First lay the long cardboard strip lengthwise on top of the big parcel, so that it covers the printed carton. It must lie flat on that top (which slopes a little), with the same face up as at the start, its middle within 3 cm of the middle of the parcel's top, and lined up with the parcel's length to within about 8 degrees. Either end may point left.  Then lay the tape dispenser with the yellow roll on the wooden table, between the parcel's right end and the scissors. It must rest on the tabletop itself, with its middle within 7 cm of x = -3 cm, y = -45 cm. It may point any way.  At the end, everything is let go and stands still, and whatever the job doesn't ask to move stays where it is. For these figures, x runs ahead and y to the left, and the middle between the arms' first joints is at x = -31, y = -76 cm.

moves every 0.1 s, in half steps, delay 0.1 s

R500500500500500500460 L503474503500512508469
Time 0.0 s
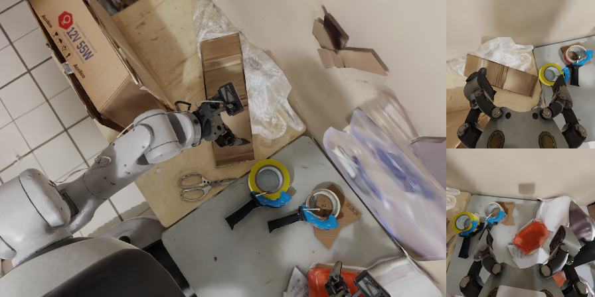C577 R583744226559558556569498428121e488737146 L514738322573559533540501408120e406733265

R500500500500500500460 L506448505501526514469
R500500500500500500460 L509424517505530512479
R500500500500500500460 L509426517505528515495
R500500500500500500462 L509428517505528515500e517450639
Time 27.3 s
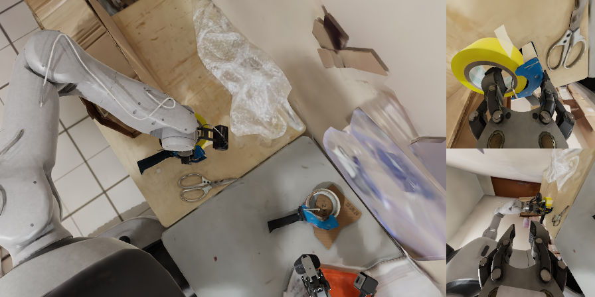C577 R545729241465499594514599506029e534699116 L475789311500600499500499400070e416672329

L493524496
L494518497
L493516496
L496516496
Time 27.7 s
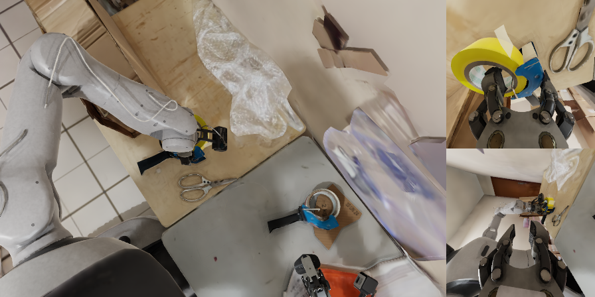C577 R545729241465499594514599506029e534699116 L474793311500600499500499400070e418674329

L496518496
L496518496
L494512495e497514497
L494506495e494510497
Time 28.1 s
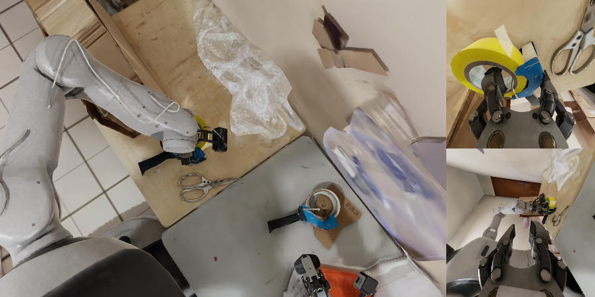C577 R545729241465499594514599506029e534699116 L474795311500600499499499400070e418676329

L497502497
L497502497
L497502497
L496502499
hold
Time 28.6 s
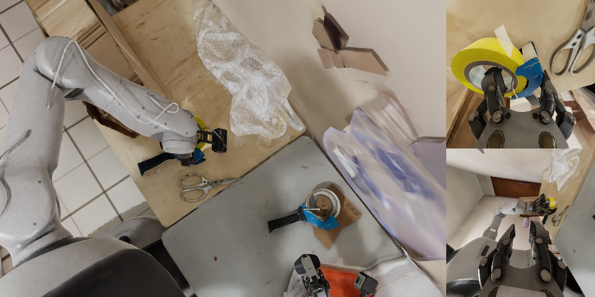C577 R545729241465499594514599506029e534699116 L474796311500600499500499400070e418676328

hold
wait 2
L500500500500502500516
L500500500500502500516
L500500500500500500514
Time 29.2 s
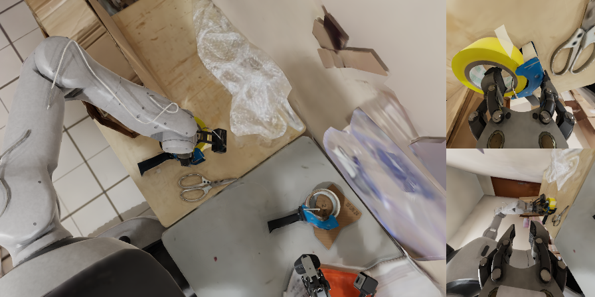C577 R545729241465499594514599506029e534699116 L474795311500600499499499400082e418676328

hold
hold
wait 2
L499484499
L499466499
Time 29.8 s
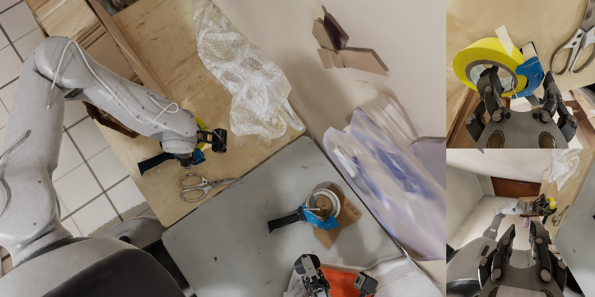C577 R545729241465499594514599506029e534699116 L474795310500600498499498400085e417675329

L501440501
L504424501
L518406500
L528396499
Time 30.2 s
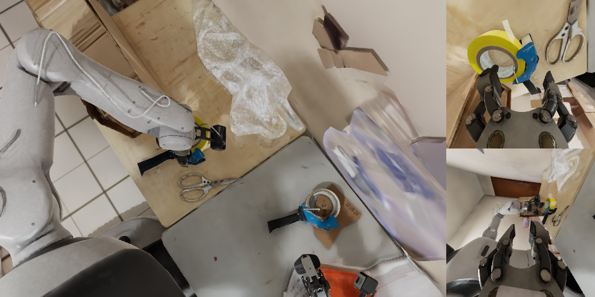C577 R545729241465499594514599506029e534699116 L473781310498600498499498400085e413670329

L541396496
L548404495e499486501
L532444497e500498500
L514482499
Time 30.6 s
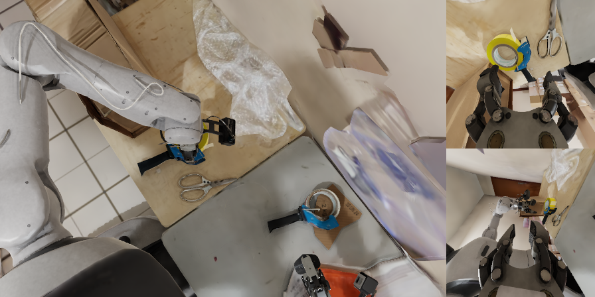C577 R545729241465499594514599506029e534699116 L481763309500600499499499400085e411665330

hold
hold
hold
hold
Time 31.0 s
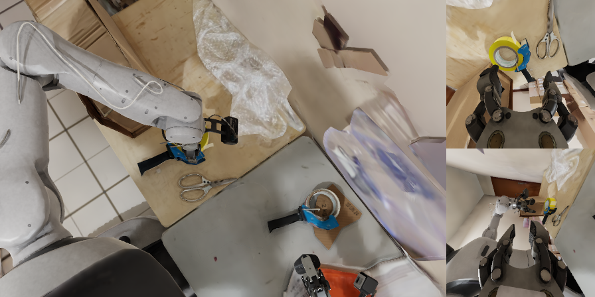C577 R545729241465499594514599506029e534699116 L481763309500600498499498400085e411665330

hold
hold
hold
hold
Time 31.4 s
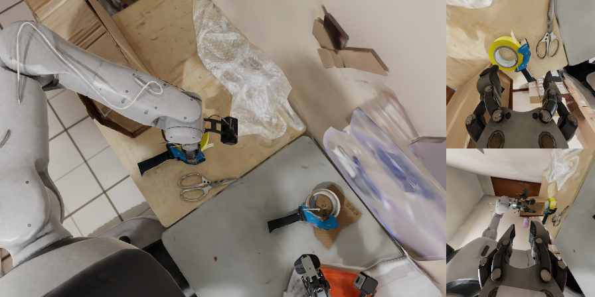C577 R545729241465499594514599506029e534699116 L481763309500600498499498400085e411665330

hold
hold
hold
hold
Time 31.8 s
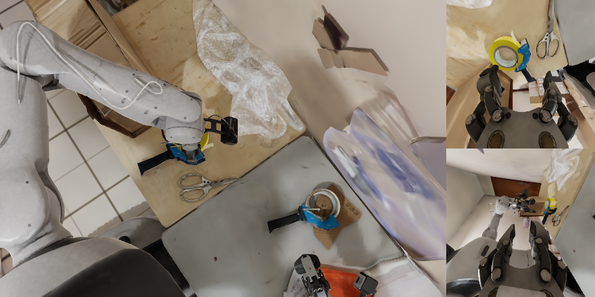C577 R545729241465499594514599506029e534699116 L481763309500600498499498400085e411665330

done
